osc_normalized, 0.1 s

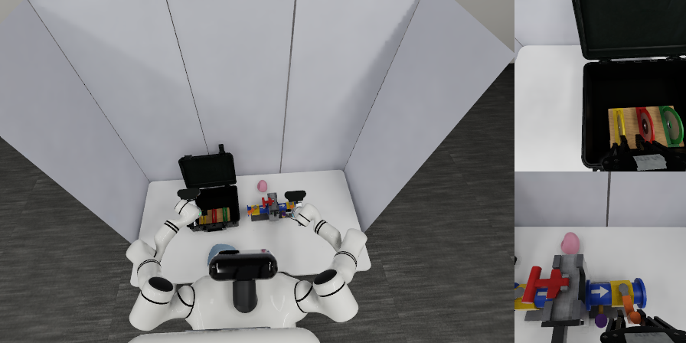R 474 -230 114, 50 2 -87, 6 -100 1, 26. L 455 242 149, 37 4 -93, 10 -100 0, 19. Camera -125 -44 1376, 56 -1 -83, -4 -100 -2

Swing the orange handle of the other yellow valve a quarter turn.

[0.000, 0.004, 0.000, 0.000, 0.000, 0.000, 0.16, 0.000, 0.000, 0.000, 0.000, 0.000, 0.000, 0.36]
